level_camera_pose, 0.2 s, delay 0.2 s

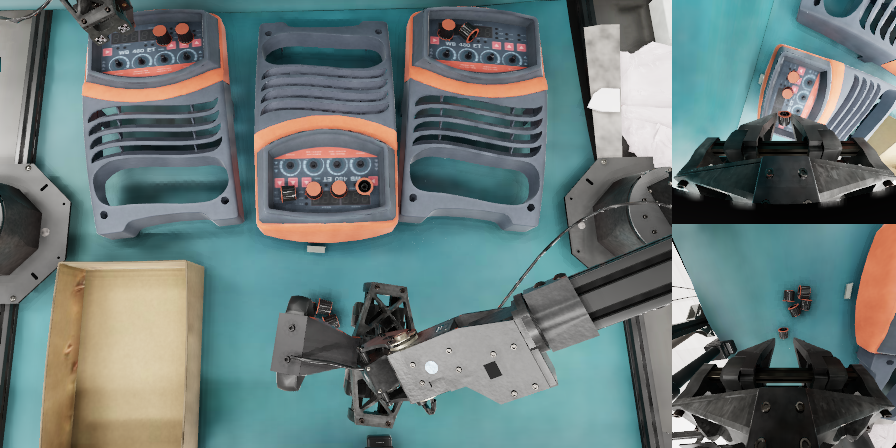R 45 606 -35, -15 99 2, 14 0 99, 31. L -278 544 390, 10 99 4, 42 0 -91, 19. Camera 675, 1 98 20, 100 -1 0
R511651241485599502514500599031 L431636348510599504542500409019

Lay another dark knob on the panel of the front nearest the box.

R512652241487599503513499599031 L430637348510599504542499409005
